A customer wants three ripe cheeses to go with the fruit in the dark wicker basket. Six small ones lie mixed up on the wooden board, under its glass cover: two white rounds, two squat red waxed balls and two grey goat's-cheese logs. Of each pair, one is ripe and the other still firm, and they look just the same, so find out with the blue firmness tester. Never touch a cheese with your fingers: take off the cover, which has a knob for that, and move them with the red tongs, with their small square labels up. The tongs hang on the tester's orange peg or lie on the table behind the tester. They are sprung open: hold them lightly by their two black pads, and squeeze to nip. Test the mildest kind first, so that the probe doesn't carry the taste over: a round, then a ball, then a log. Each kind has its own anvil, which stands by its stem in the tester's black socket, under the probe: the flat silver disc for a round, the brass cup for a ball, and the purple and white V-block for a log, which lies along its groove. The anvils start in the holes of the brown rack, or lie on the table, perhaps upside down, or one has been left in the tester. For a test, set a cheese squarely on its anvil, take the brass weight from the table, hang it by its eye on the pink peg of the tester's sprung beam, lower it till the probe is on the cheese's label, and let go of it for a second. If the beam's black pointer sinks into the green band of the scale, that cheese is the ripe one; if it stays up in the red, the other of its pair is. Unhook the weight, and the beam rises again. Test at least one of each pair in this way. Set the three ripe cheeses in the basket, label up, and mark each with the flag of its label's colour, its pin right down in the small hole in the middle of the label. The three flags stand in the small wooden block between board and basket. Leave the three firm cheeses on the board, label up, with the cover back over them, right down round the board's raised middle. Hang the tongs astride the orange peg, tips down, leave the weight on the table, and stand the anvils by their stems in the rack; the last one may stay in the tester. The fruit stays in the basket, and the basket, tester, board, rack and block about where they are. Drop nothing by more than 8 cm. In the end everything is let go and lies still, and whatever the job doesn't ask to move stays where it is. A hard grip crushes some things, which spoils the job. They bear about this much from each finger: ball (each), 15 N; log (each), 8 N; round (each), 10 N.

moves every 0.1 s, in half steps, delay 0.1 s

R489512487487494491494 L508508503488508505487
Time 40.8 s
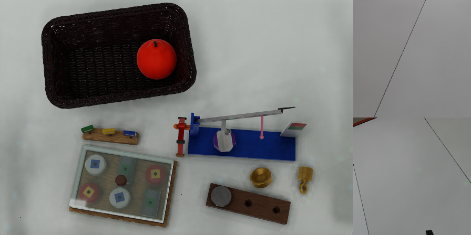C573 R597687331509448585591539514062e583681244 L403697315474459588594467512062e440682231

R489514487487494491494 L510504503484506504487
R498506478482490486500e597450526 L516510500476502504493e518498365
R487518471474486481500 L521512504466506503500e503486337
R487520467472484481500 L533516505458510498500e503474333
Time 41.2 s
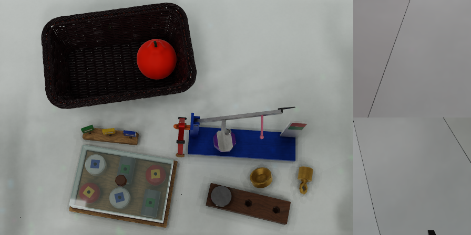C573 R593692327500460592593534515057e596674248 L403698317481466592597476511050e444683221

R487520469472484481500 L553524505453514493500e499466351
R485522469472486479500 L542524498456512499500e485462393
R483522470474486479500 L516520494461510508500
R481524470472484481500e545450505 L516518500463512510500
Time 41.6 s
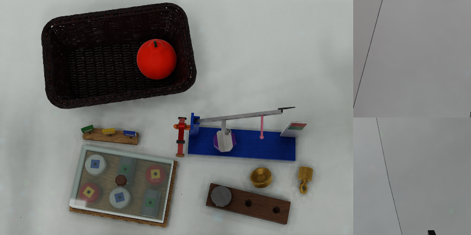C573 R588698320485482597595524519057e609663251 L411700319490495599597479509050e441677197

R481526470472484481500e543446506 L518516502463512510500
R485526467472486481500 L518516502463512512500
R481528468470486479500 L518516502465512512500
R479526470470484479500 L518514502465512512500
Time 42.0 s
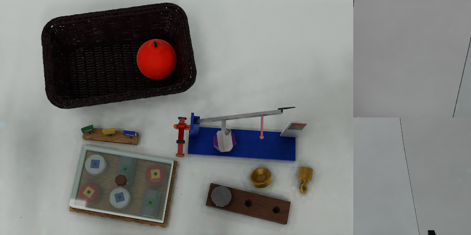C573 R583705313473506596595515526057e615653254 L415703320498520598599486505050e426668190

R479524472472484481500 L521512506465514512500
R479524470472486481500 L523510506465514512500
R479526468472486481500 L523510506465514512500
R479526470472484481500 L523508506465514510500
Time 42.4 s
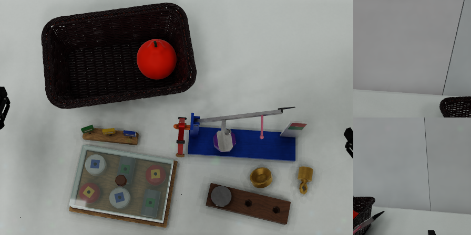C573 R578711305465532588594508534057e617642260 L420707320505545589600493499050e403651198

R479528472472484479500 L523508506465512510500
R479526472472486479500 L527508505465512510500
R479526470472486481500 L530508503465510508500
R479526470472484481500 L532508501465506508500
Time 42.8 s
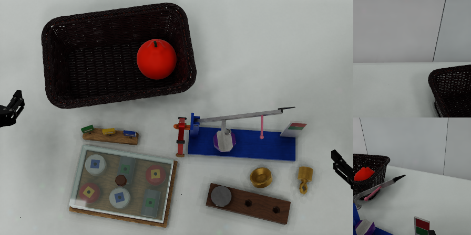C573 R574718298463555575590503543057e613631267 L426710320508568573600496492050e389632222

R477526470472484479500 L542508494464502506500
R477526470472484479500 L551510487466498503500
R486514483485490489500 L556510478474490501500e524510578
R494500499 L555514470482482498500
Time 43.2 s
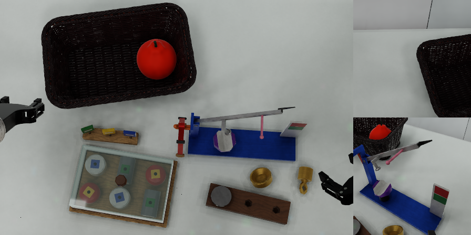C573 R570723291465573558586500552057e606621275 L434713317505584553600497494050e391622244

L558518462484480498500
L558518462486480497500
L560516462488480497500
L558518462486480497500
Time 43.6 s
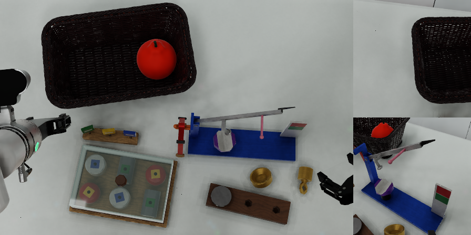C573 R569723291465574557585500552057e605620275 L445717309499590544599496512050e397631256

L558518462485482495500
L556516460485480495500
L556518458486478497500
L556518462486480497500
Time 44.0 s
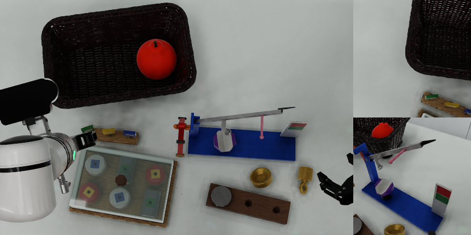C573 R569723291465574557585500553057e605620275 L456721301495594533595495529050e408639266

L556518460486480497500
L556516460486478497500
L554516462488482497500
L545512469490486497500
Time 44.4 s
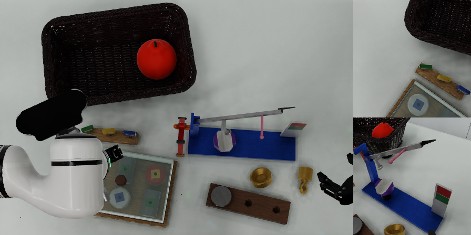C573 R569723291465574557585500553057e605620275 L467724293492597522589497545050e421646273

L534510474492488497500
L519506488496494498500
L515504488496494500500
L517504488496492500500
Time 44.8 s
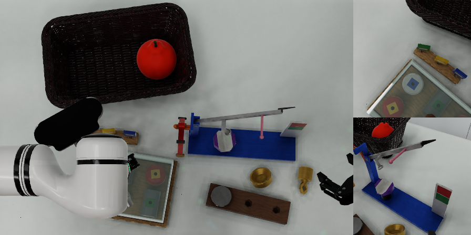C573 R569723291465574557585500553057e605620275 L473726289492598517585498552050e427650275

L519504488496494498500
L515504490496494498500e514514497
L511504491e512514497
L511504491496496498500
